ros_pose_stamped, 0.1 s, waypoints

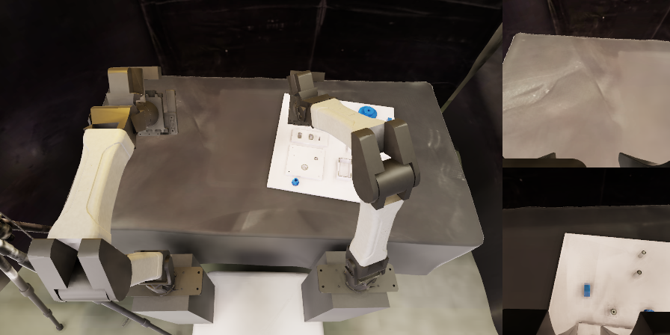R 463 -136 70, 70 -9 -71, -12 -99 0, 27. L 333 248 212, 72 0 -69, 0 -100 0, 73. Camera -145 14 821, 51 0 -86, -1 -100 -1
right_pose: {position: {x: 0.4625, y: -0.1362, z: 0.0696}, orientation: {x: 0.924, y: -0.054, z: 0.378, w: 0.024}}
right_gripper: {position: 0.0268}
left_pose: {position: {x: 0.3334, y: 0.2478, z: 0.2122}, orientation: {x: 0.920, y: 0.002, z: 0.392, w: 0.000}}
left_gripper: {position: 0.0731}

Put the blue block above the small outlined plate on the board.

right_pose: {position: {x: 0.4894, y: -0.1369, z: 0.0647}, orientation: {x: 0.921, y: -0.050, z: 0.385, w: 0.017}}
right_gripper: {position: 0.0278}
left_pose: {position: {x: 0.3333, y: 0.2477, z: 0.2120}, orientation: {x: 0.920, y: 0.002, z: 0.391, w: 0.000}}
